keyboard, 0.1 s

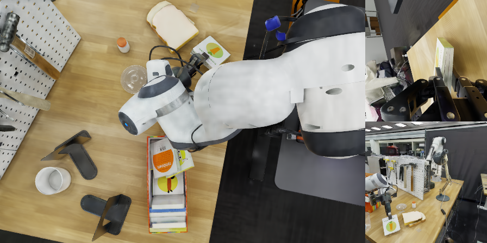R 58 1002 319, 57 53 63, -36 85 -39, 18. Camera 1063, 0 99 13, 100 0 0

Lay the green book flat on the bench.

> d2 w2 z40
